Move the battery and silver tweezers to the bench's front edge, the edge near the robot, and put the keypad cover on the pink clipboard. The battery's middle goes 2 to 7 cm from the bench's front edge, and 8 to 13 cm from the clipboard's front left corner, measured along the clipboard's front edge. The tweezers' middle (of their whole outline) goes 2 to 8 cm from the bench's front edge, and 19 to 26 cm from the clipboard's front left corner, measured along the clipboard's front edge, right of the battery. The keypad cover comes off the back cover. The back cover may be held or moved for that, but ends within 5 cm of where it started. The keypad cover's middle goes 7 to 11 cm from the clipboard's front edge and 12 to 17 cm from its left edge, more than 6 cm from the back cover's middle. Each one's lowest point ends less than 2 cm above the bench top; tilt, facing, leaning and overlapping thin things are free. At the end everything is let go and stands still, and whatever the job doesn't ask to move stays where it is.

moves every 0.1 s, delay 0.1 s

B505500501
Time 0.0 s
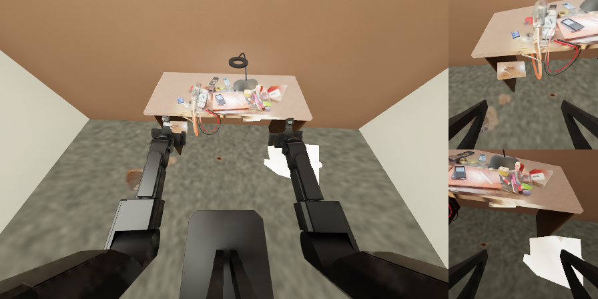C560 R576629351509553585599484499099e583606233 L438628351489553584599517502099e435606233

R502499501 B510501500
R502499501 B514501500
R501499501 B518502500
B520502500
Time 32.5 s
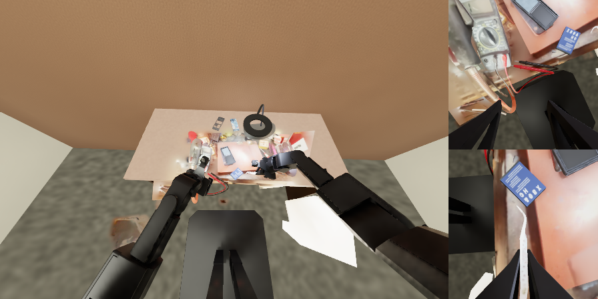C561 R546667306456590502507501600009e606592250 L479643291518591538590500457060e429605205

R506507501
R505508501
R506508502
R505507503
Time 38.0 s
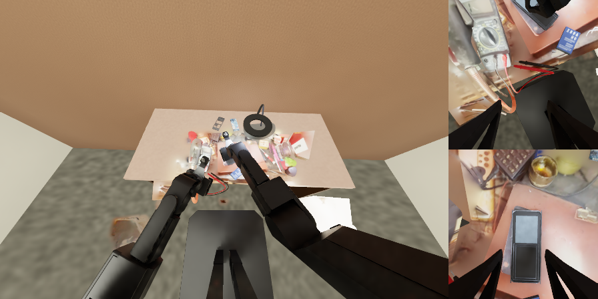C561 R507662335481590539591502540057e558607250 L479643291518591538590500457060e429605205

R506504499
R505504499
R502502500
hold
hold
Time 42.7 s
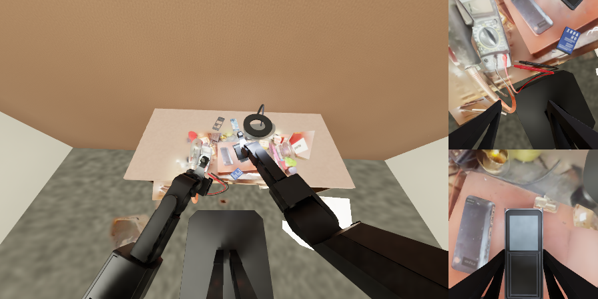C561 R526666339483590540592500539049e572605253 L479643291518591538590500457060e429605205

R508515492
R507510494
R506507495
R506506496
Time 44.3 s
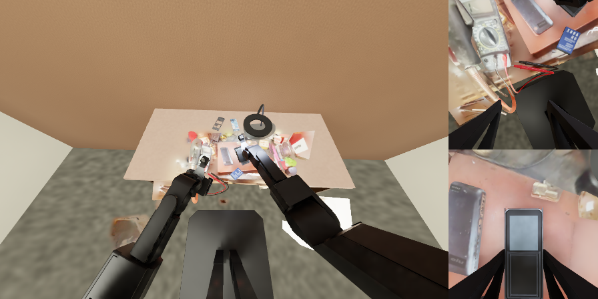C561 R529670337484591538592500538051e573605252 L479643291518591538590500457060e429605205

R499500500500500500514
hold
hold
hold
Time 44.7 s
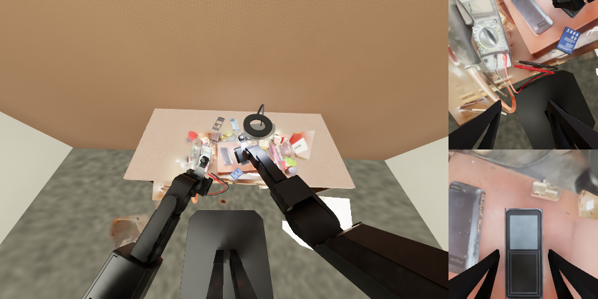C561 R529670336484591539593500538066e573605252 L479643291518591538590500457060e429605205

hold
R500494499
R500489498
R506477493
R514469488501499500500
R526466481502498501500
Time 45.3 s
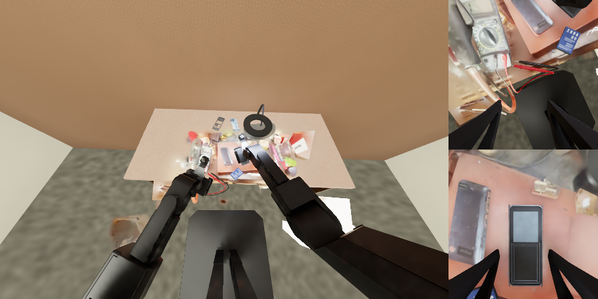C561 R530666334484592537592501538066e575606249 L479643291518591538590500457060e429605205

R533467477503497501500
R529474481503498500500
R519482488
R507486494
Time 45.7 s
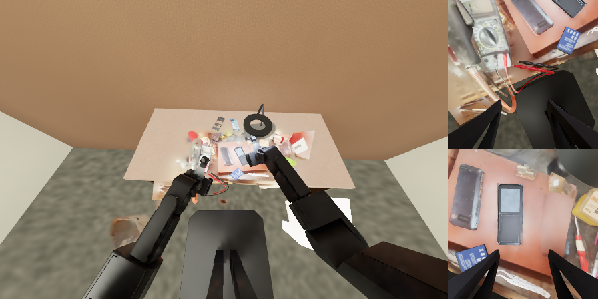C561 R542657325484591537592500540066e586605239 L479643291518591538590500457060e429605205

R506488495501498501500
R508492493
R509494495
R504496497
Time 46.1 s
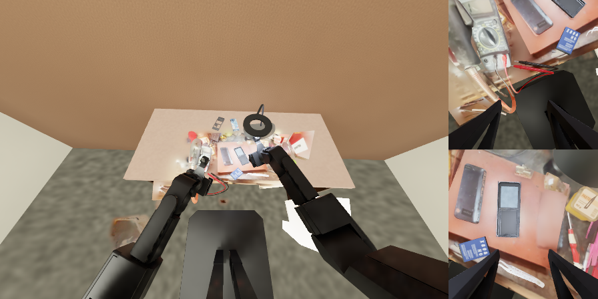C561 R544653324482591537591501541066e589605236 L479643291518591538590500457060e429605205

R503496497
R505496496
R507495494
R506496495500499500500
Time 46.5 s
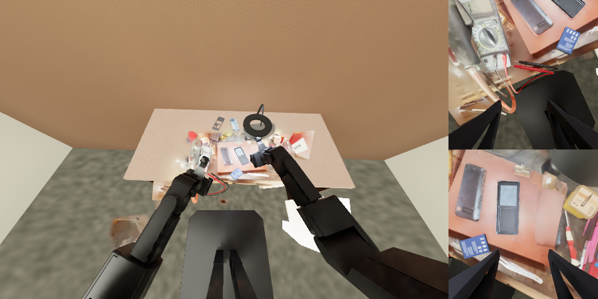C561 R545652322482591537591501542066e590604235 L479643291518591538590500457060e429605205

R503497497
R502498499
hold
hold
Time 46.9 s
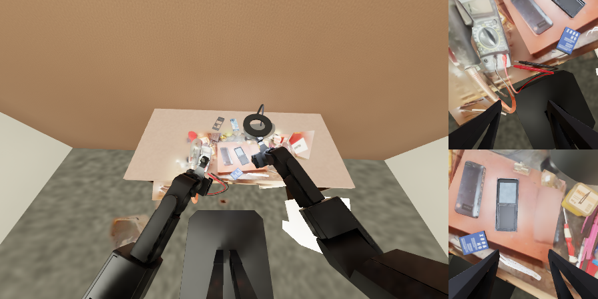C561 R546651322482591537591501542066e592604234 L479643291518591538590500457060e429605205

hold
hold
hold
hold
hold
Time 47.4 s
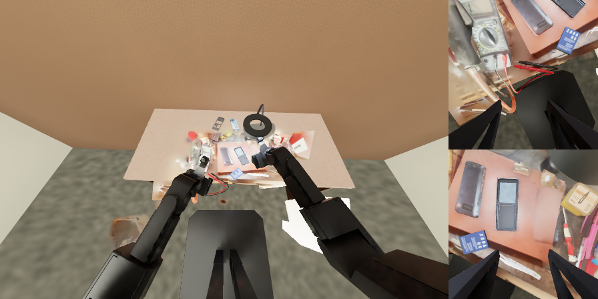C561 R546651321482591537591501542066e592604234 L479643291518591538590500457060e429605205

hold
hold
hold
hold
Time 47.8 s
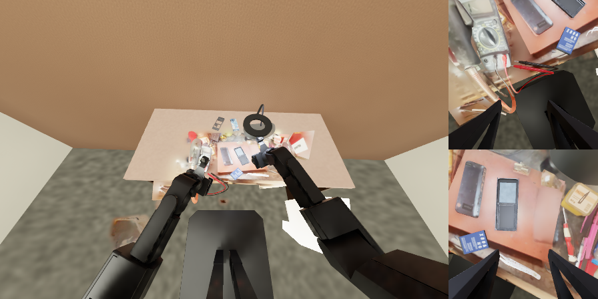C561 R546651321482591537591501542066e592604234 L479643291518591538590500457060e429605205

hold
hold
hold
hold
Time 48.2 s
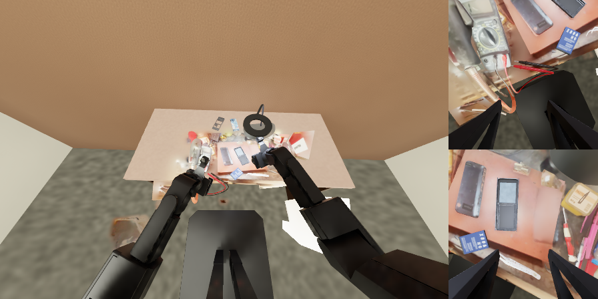C561 R546651321482591537591501542066e592604234 L479643291518591538590500457060e429605205

hold
hold
hold
hold
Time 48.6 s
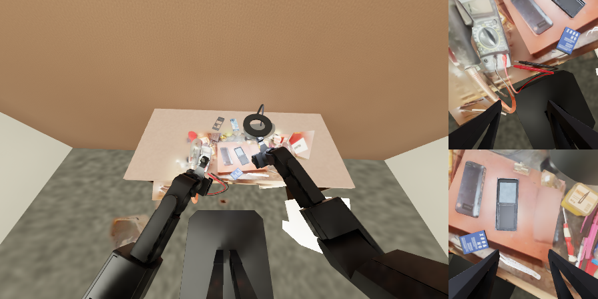C561 R546651321482591537591501542066e592604234 L479643291518591538590500457060e429605205

done
